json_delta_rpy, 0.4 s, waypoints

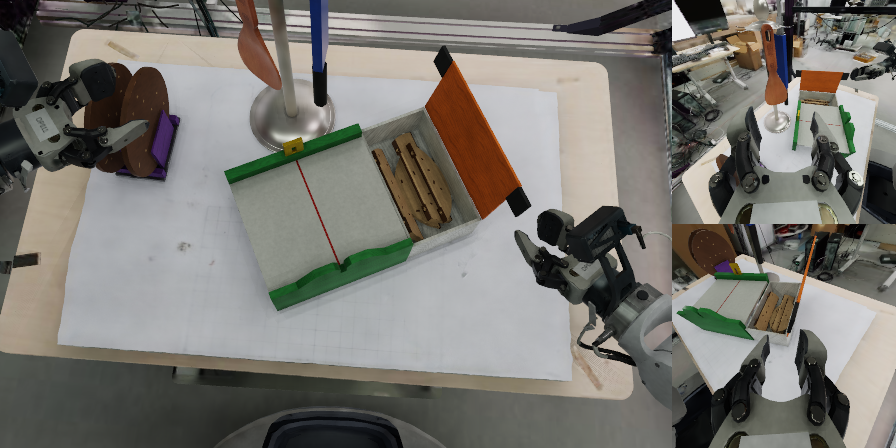R 446 -205 162, 70 64 -32, 64 -76 -11, 35. L 506 297 330, 60 -79 -12, -80 -60 0, 72. Camera 192 37 906, 31 2 -95, 8 -100 0

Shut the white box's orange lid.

{"right": {"position": {"x": 1.7, "y": -2.5, "z": 1.5}, "rotation": {"roll": 0.1, "pitch": -0.2, "yaw": -0.3}, "grip": 0.27}, "left": {"position": {"x": 0.4, "y": -0.2, "z": -0.1}, "rotation": {"roll": 0.0, "pitch": -0.6, "yaw": -0.1}}}
